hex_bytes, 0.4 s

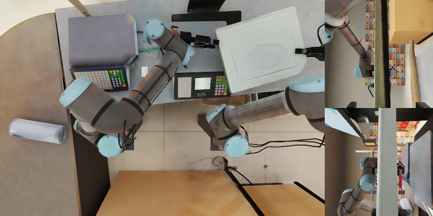R 569 977 167, -100 -4 3, -4 100 0, 26. L 220 984 201, 99 -1 -14, 1 100 0, 70. Camera 1255, -2 100 -8, 100 2 0

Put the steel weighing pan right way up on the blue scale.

800800800800800800FFF8028037D97E38037F4343
